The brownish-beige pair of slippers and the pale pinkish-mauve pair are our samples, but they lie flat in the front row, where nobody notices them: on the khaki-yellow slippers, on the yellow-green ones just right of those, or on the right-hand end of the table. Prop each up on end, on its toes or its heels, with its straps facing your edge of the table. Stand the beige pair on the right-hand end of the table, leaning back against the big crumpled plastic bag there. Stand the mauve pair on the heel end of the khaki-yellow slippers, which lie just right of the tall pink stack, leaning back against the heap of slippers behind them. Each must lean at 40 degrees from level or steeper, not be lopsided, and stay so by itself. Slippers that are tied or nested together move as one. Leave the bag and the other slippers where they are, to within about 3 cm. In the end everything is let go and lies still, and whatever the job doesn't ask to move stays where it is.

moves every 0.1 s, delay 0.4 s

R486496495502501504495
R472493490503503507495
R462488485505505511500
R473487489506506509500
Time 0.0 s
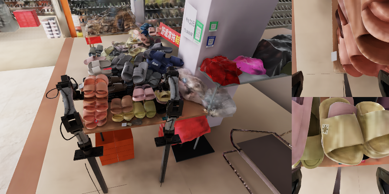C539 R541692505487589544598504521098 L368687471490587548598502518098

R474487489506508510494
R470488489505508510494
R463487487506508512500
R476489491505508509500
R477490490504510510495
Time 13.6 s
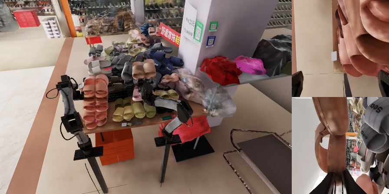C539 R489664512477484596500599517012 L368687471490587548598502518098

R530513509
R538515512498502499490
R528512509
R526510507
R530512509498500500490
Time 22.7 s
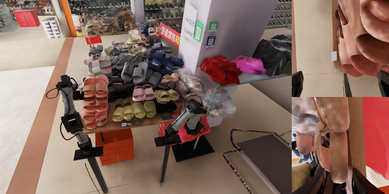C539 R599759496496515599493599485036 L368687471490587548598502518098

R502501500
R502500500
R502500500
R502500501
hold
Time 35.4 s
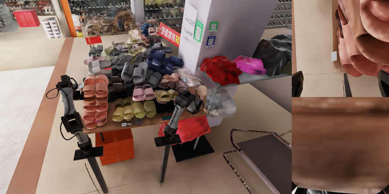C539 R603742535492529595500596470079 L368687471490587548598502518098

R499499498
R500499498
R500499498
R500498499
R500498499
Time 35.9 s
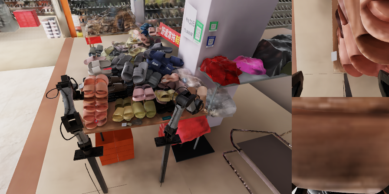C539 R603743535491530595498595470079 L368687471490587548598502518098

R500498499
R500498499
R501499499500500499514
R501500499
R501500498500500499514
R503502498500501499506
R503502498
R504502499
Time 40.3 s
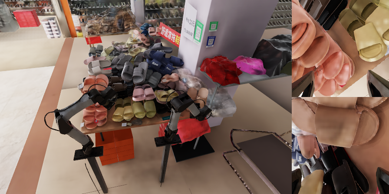C539 R605736507490530595497595469098 L431689468491570571576551459069

L538496514510506513500
L538496515510506513500
L539497515510507513500
L539497515510507514492
L539497514510507515492
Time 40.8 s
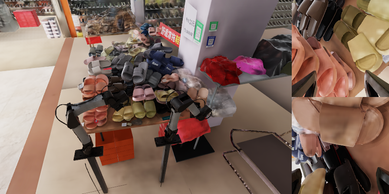C539 R605735507489529595497596470098 L447693472488564576562565455063

L540498514510507515500
L540498514509507515500
L540498514509507515500
L538497513509506514500
L527496509508505511500
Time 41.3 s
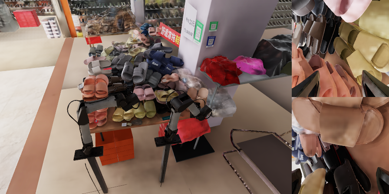C539 R605735507489529595498596470098 L462696477487557581547576455055

L522495508507504510493
L520494507507503509493
L521495507507503508500
L519497505506503507500
L515497504505502506500
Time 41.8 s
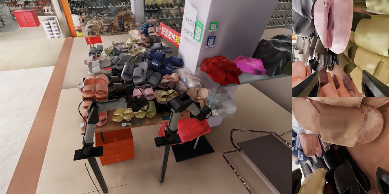C539 R605735507489529595498596470098 L479700482487549586528585456053

L513495503505501505500
L512495503505501504500
L512496503505501503500
L511496503504501503500
L511496503504501504500
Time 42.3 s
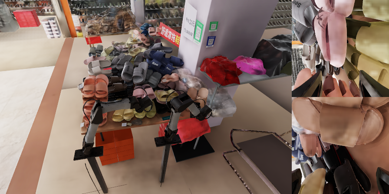C539 R605735507489529595498596470098 L486700484487545589519589458049

L509496502504500503500
L506496501504500502500
L505495500503499500500
L504495499503499500500
L503495499503499500500
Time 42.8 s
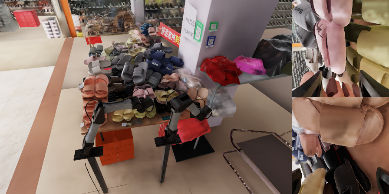C539 R605735507489529595498596470098 L489701485488543589514590459049

L503497499503499500500
L502498500
L501498501
L500498501
hold
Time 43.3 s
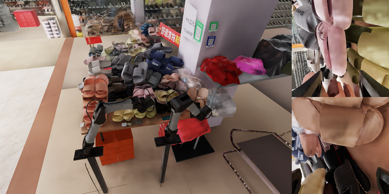C539 R605735507489529595498596470098 L490700485488542590513591460049

hold
hold
L500503510507498500492
L499506519513496501492
L491513515509496508500
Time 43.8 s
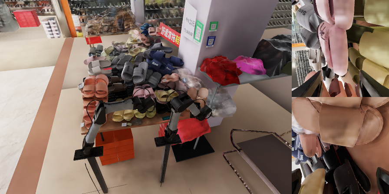C539 R605735507489529595497595470098 L490700486487540591512591462049

L484515514504497514500
L485511518503497511500
L485510515501497509500
L486511513499498510494
L489511512498500508494
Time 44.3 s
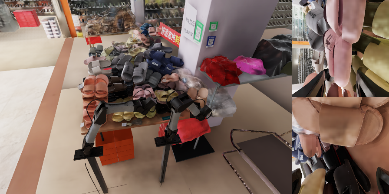C539 R605735507489529595497595470098 L494700489488530595520594473041

L490513513498500507500
L489514511497500507500
L488514512497500506500
L488514514497499505500
L488514516497499505500
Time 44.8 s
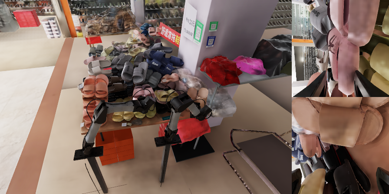C539 R605735507489529595497595470098 L493700494485525596518596478036

L488514517497500505500
L490515514496500505500
L491516510496500506500
L493515507496501505500
L493514507496501504500
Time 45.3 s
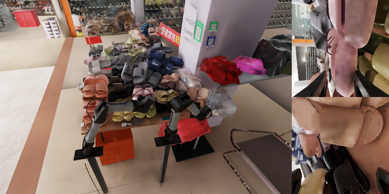C539 R605735507489529595497595470098 L492700496484524596517596478036

L493514507496500504500
L493514507496500504464
L494513506497500504464
L495509504498500502487
L497503501499500501492
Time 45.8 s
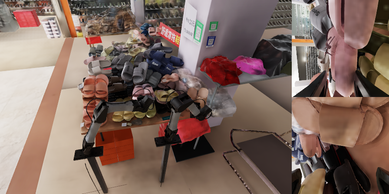C539 R605735507489529595497595470098 L491701497484524596516596478036

L497503501500500501493
L497502501500500501494
L497502501499500501495
L497501501
L498501501
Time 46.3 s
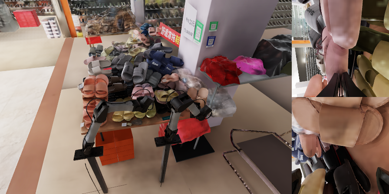C539 R605735507489529595497595470098 L490704499484526595513596475006

L498500501
L498500501
hold
L499499501
L499499501
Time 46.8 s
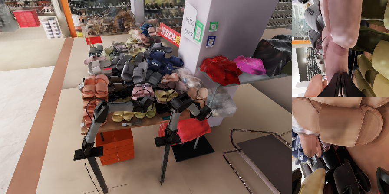C539 R605735507489529595497595470098 L490704499483526595512596476005

L499499501
L499499501
hold
hold
hold
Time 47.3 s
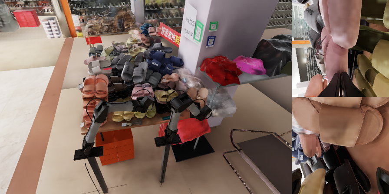C539 R605735507489529595497595470098 L490704499483527595512596475004

L500499501501499499534
L500499501501499499534
L501499500501500499521
L509499492
L512499489501503500500
L511497490
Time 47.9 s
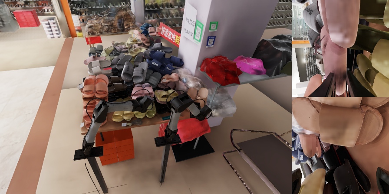C539 R605735507489529595497595470098 L489704499483527595512596474017

L502495493501504500500
L491494496501506500500
L488494498500505502500
L488487500499505502500
L490487503500505501500
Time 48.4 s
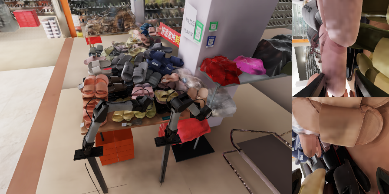C539 R605735507489529595497595470098 L488705500483527595513596475037

L490489507500503500500
L490489510
L492489510
L493490510
L494491510
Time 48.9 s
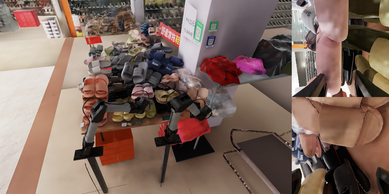C539 R605735507489529595497595470098 L487707499489527596511596474038

L494492512
L494492511
L494493509
L494493508
L494493508
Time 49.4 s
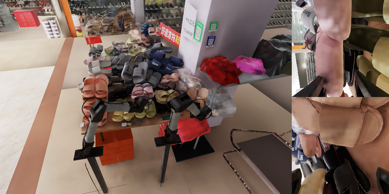C539 R605735507489529595497595470098 L486706501489527596510596474038

L494493508
L494493507
L496493505
L497494502
L498494501
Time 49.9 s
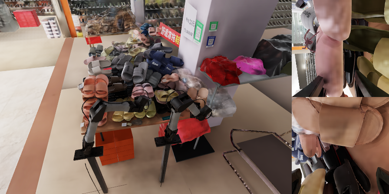C539 R605735507489529595497595470098 L486706502490528596510596473038

L499494500
L500494499
L500494499
L500494499
L500495499
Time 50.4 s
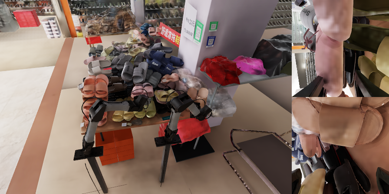C539 R605735507489529595497595470098 L485706504489528595510596473038

L500495499
L500496499
L501498499
L502500499
L502501498
L502501498
L502501499
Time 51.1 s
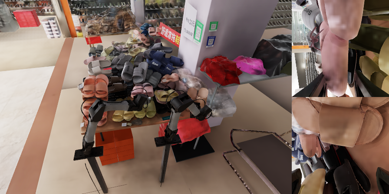C539 R605735507489529595497595470098 L484705504489527596511596474038

hold
L501501500500500500462
L501501500500500500462
L501501500500500500483
L500501500500500500487
L500501500500500500487
L500501500500500500487
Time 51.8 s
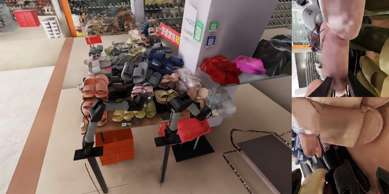C539 R605735507489529595497595470098 L484704504489527596511596474017

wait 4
L500500492
L500499483
L499498476
L499496469501500501490
L498487468503501501490
L497477470505502501490
L488460479510502502490
L479444486515501501490
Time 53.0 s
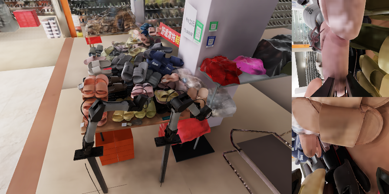C539 R605735507489529595497595470098 L484704503489527596511596474014

L463434500520499502490
L449432509521497503490
L445449517518496506490
L447469524513497509490
L458483525510500509490
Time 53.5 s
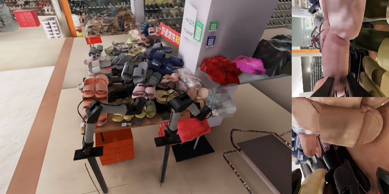C539 R605735507489529595497595470098 L486697494496517598511598483014

L481489514507505507490
L487485513508508503490
L484480517510509499490
L480479521512510498490
L474484526511508498490
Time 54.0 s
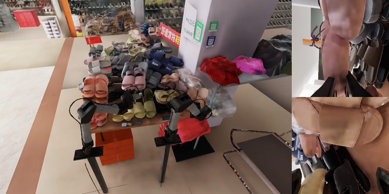C539 R605735507489529595497595470098 L465684503486496599509600505014

L475488527510508498490
L481492526510509498490
L486501525509510499490
L489513526506510500490
L496519521503510502490
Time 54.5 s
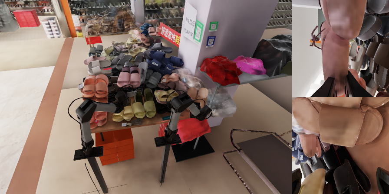C539 R605735507489529595497595470098 L454682513487488598507599513014

L497525517502510501490
L497524513503510499490
L499519509504510497490
L500518507503509497490
L501516505502508497490
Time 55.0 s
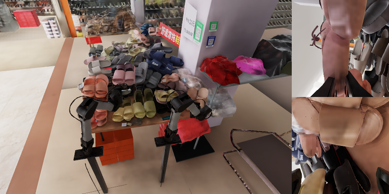C539 R605735507489529595497595470098 L442686524487482597506598519014

L502514504502508497490
L503510503502507496490
L504508502502506496490
L504505501502506496490
L505505500502506497490
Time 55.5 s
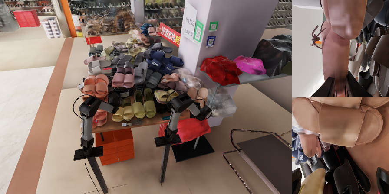C539 R605735507489529595497595470098 L439697528490482598506598519014

L504508501501506497490
L504510501500506497490
L505512501499506498490
L505512501499505498490
L505511501499505499490
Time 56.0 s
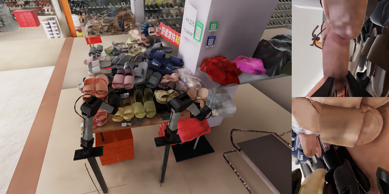C539 R605735507489529595497595470098 L438700529490482598507598519014

L505511501499505499490
L505510501499505500490
L504511501499505500490
L504510501499505500490
L505509500499505500490
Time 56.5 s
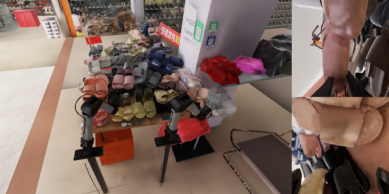C539 R605735507489529595497595470098 L438700530491481598509598519014

L506508500499504501490
L506508500499503501490
L505507500498503502490
L504506500498502502490
L504505500
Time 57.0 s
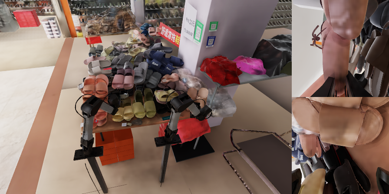C539 R605735507489529595497595470098 L438701530492481598511597520014

L503504500
L503504500
L502504500
L502503500
L501502500
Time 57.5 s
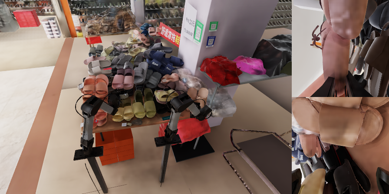C539 R605735507489529595497595470098 L438702530493481598512597520014

hold
hold
hold
hold
L500509500497499501508
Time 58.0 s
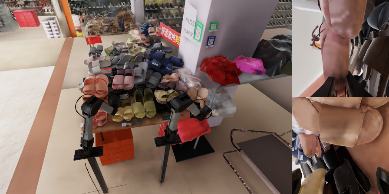C539 R605735507489529595497595470098 L438702530494482598511598519014

L500518501493499501500
L500526501490499501500
L498525500490498499508
L496525501490498497500
L494523501490497497508
L494516501491497496500
L493514502490496496500
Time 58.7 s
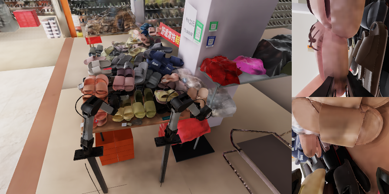C539 R605735507489529595497595470098 L439708531496490599507599511016

L493508502491496497500
L493500503493496497508
L493494505495496497500
L493489507496495497500
L493489508495496496500
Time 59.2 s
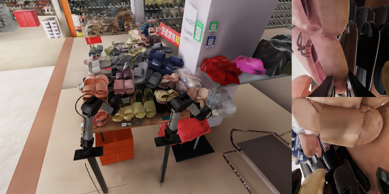C539 R605735507489529595497595470098 L440719531497507600508600494017

L493491508495496496500
L494492508495496496500
L494494508495496497500
L494495508495496497500
L494495508496497496500
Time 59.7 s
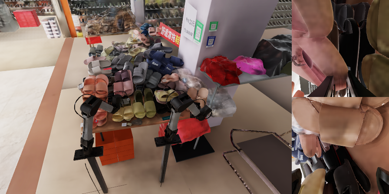C539 R605735507489529595497595470098 L440727531496524597507597476018

L495495508497497496500
L496496507497497496500
L496497508497497497500
L495499508497496497500
L494497508499495497500
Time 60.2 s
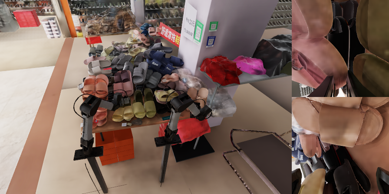C539 R605735507489529595497595470098 L439731532495537593508593463018

L494496508501495497500
L494496508502495497500
L494495508502495497500
L494495508502495497500
L494495508502495498500
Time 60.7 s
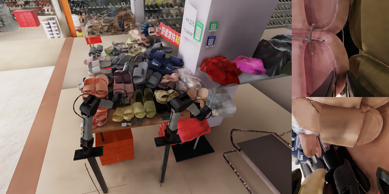C539 R605735507489529595497595470098 L440732532497544590508590456016

L495496507502496498500
L495497505501496499500
L495497503501497500500
L495497503
L496497502
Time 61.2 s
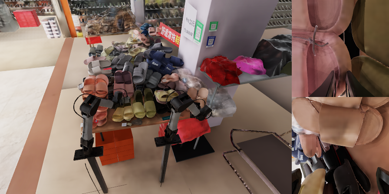C539 R605735507489529595497595470098 L440732533497544590509590457016

L496497502
L496497502
L496497502
L496497502
L496497502
L497497502
L497497502
L497497501
L497498501
L498498501
L498498501
L498498501
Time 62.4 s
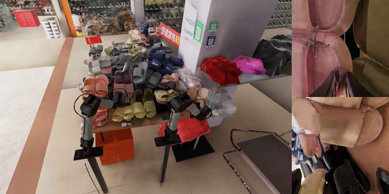C539 R605735507489529595497595470098 L440732534496544590511590457016

L498498500
L499498500
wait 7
L501499499500500499514
L501499499500500499508
L502500499
L503500499
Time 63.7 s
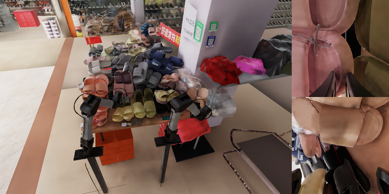C539 R605735507489529595497595470098 L439732534494544590511590457016

L504501498
L504501498
L504501498
L504500499500501499508
L504501499500501499508
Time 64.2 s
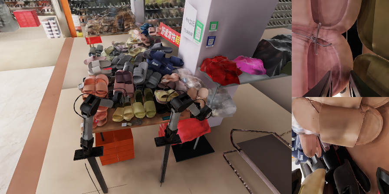C539 R605735507489529595497595470098 L438731534493543590511590458024

L504501498500502499506
L504502498
L503502498
L502502498
L502499494
L502497489
L501494484499500500500
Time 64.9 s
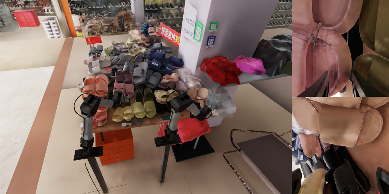C539 R605735507489529595497595470098 L438731535493543590512590458031

L500491479
L501486473499498497500
L501482470499496495500
L499477463500495495509
L497474458500495496509
L496471451500497499523
L496469448501500501519
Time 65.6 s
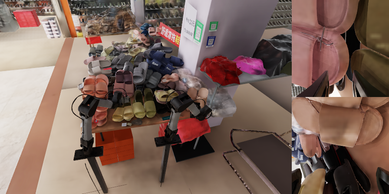C539 R605735507489529595497595470098 L439728529495544589513589457032

L495479464502499502509
L494491482
L493504493499497503500
L494509494498498503500
L495509495498498503500
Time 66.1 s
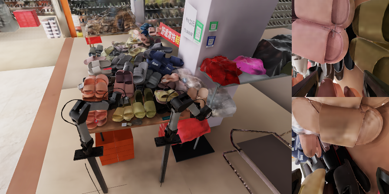C539 R605735507489529595497595470098 L441716512497545589516589456059

L496505496
L498501498
hold
hold
hold
